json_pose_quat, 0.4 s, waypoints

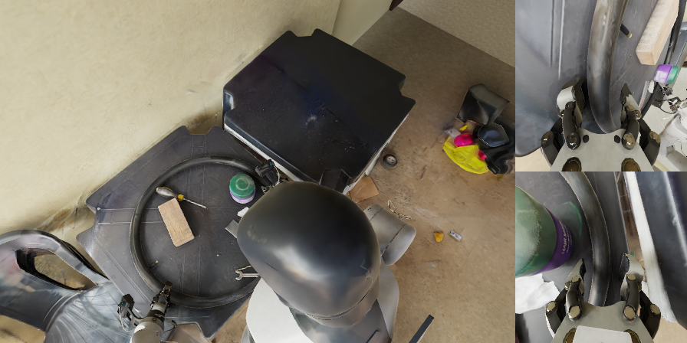R 406 -272 21, 66 -9 -74, -14 -99 0, 63. L 360 273 31, 51 -48 -72, 24 -72 65, 62. Camera 59 127 1198, 32 -31 -90, -69 -72 0
{"right": {"position": [0.406, -0.272, 0.021], "rotation": [0.024, 0.931, -0.064, 0.358], "gripper": 0.063}, "left": {"position": [0.360, 0.273, 0.031], "rotation": [0.312, 0.903, 0.207, 0.212], "gripper": 0.062}}

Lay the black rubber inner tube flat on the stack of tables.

{"right": {"gripper": 0.034}, "left": {"position": [0.361, 0.273, 0.028], "rotation": [0.313, 0.902, 0.204, 0.216], "gripper": 0.034}}
